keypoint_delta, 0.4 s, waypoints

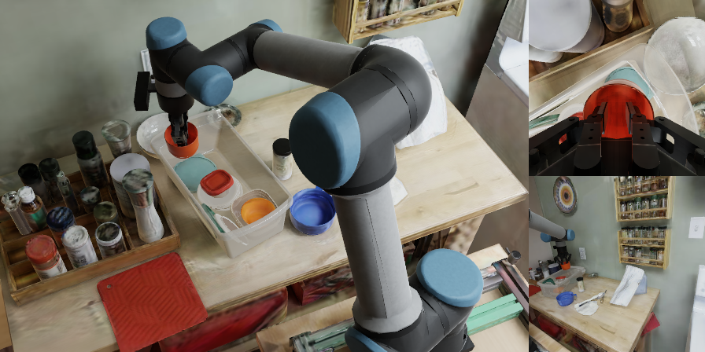R -181 1037 945, 1 100 -1, -4 1 100, 23. Camera 1201, 0 78 63, 100 0 0

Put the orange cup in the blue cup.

R500493500498499474496499526
